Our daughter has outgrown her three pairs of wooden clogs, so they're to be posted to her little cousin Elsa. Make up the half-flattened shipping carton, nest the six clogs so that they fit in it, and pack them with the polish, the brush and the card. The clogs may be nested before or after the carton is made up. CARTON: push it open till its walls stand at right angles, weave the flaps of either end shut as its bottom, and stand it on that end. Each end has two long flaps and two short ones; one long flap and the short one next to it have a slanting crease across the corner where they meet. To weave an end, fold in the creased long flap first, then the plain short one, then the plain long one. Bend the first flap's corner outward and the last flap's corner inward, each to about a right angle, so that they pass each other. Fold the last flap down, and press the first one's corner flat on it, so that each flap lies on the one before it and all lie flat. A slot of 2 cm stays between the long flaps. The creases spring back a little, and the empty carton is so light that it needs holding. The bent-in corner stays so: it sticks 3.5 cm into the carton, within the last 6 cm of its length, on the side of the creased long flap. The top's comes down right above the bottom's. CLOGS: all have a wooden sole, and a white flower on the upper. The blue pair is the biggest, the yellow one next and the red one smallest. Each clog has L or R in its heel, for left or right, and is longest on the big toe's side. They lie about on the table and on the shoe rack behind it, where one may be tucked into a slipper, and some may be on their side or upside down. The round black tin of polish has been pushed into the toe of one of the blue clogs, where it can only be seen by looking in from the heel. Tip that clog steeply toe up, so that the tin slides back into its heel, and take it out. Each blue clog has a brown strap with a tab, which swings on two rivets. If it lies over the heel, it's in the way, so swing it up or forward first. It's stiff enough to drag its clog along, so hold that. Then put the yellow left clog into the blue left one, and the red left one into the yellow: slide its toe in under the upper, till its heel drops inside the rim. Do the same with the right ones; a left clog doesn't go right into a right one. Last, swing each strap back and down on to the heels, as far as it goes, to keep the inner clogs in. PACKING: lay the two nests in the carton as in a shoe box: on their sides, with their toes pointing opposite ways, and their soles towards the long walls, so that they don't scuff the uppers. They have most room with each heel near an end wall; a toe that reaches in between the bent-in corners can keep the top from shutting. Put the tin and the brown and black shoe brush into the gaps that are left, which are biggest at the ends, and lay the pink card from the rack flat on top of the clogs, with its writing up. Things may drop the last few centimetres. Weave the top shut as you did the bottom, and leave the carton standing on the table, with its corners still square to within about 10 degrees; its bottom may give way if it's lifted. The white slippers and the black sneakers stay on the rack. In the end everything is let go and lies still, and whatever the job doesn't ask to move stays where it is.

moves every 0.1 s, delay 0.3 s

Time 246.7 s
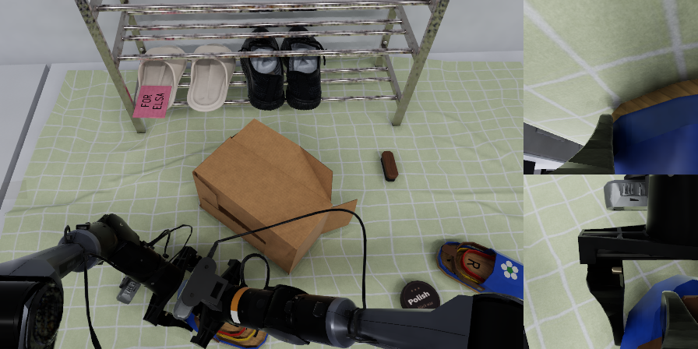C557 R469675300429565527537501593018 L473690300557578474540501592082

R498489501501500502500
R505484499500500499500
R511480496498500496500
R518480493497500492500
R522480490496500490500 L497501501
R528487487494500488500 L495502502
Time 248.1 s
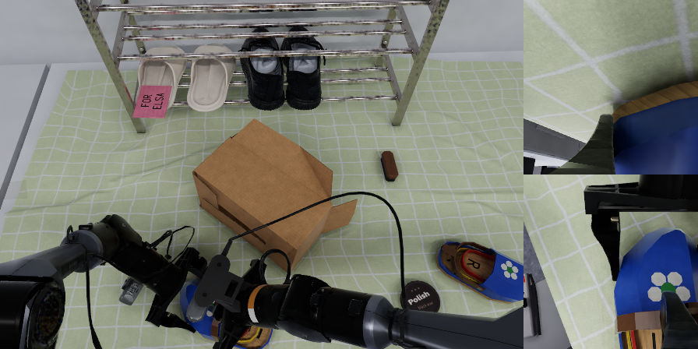C557 R483668295445581521537501593018 L474689299558577474540502592081

R556539474491500480500 L498500502
R557544474491500480500 L498500502
R557548474491499479500 L499500502
R552552476492499481500
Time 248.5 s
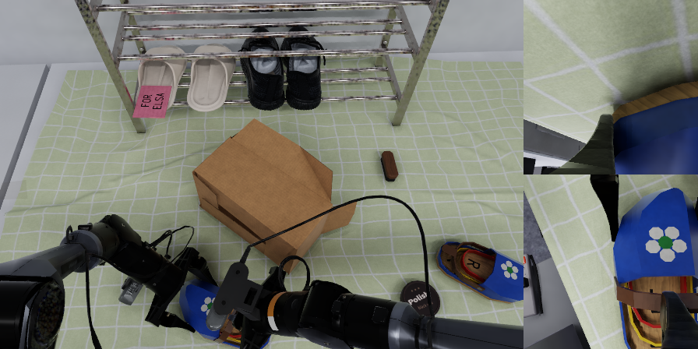C557 R491669292449584520538501593018 L474690299558577474540501592081

R547554478492499483500
R536554483494500486500
R527554487494500488500
R523546488494500489500
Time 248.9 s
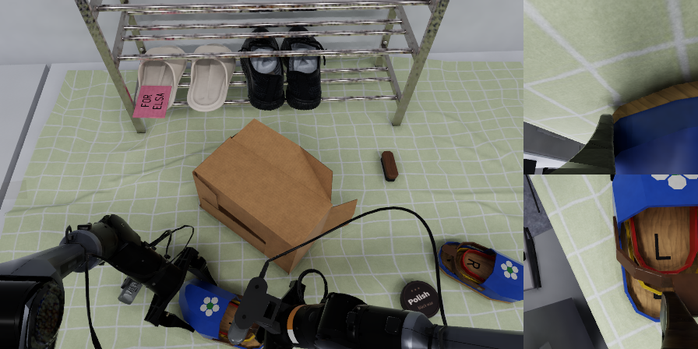C557 R500677288455588517537501593018 L474690300558577474540501591081

R520533489495500490500
R520525489495501490500
R507512495498501497500
R495498501501501503500
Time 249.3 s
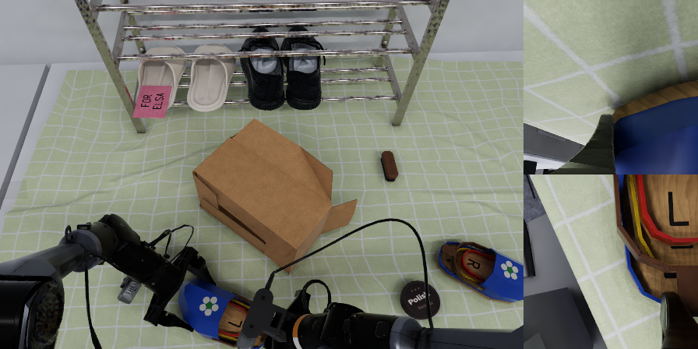C557 R503686287458589516537501593018 L473690300557578474541500591081

R496500500
R497501499
R498502498
R498502498 L501500498
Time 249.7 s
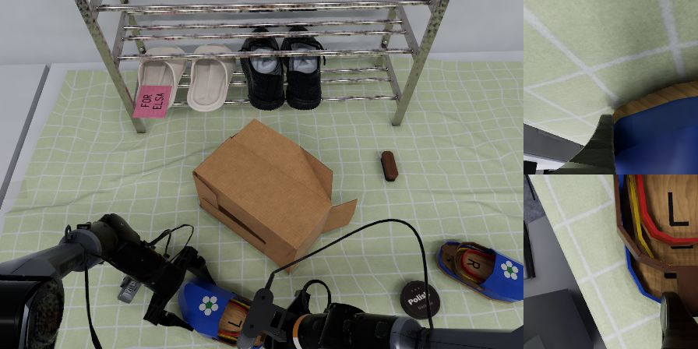C557 R503686287458589516537501593018 L473690300557578474541500591081

R498502498 L501500498
R498502498 L501500498
R499502498
R499501498
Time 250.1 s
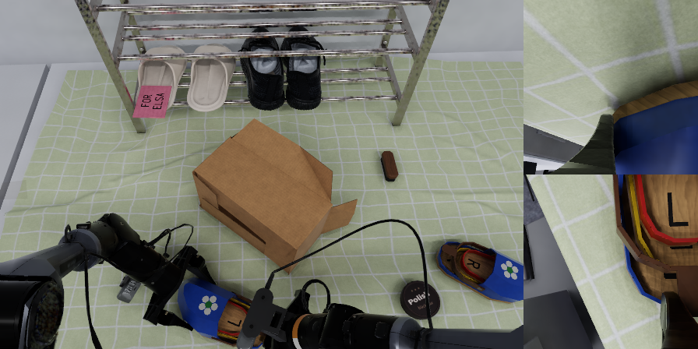C557 R503686287458589517537500593018 L473690300557578474541500591081

R499501498
R498502498
R505507495498500498500
R511511493497500495500
R516516490496500492500
R522521488494500490500
R521527488494500489500
R520533489494500489500
R520533488494500489500
R520531489494501489500
R507515494497501496500
R495501500500501502500
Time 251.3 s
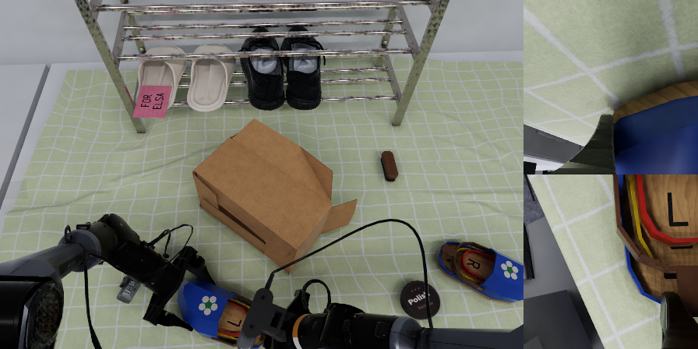C557 R503686287457589516537500593018 L473690300557578475540500591081

R496504499
R498508498
R498508498
R498508498
R498508498
